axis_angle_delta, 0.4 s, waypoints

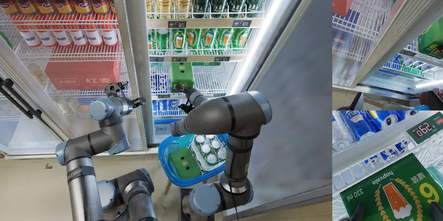R 635 -139 60, 83 33 -46, -6 86 51, 88. L 384 111 210, 58 -20 -79, 20 -90 39, 87. Camera -135 -36 984, 54 0 -84, 3 -100 2

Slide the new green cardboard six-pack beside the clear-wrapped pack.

right position: 5.3 0.4 0.2; rotation: -0.24 -0.96 0.11 0.2
left position: 0.0 0.0 0.0; gripper: 8.7
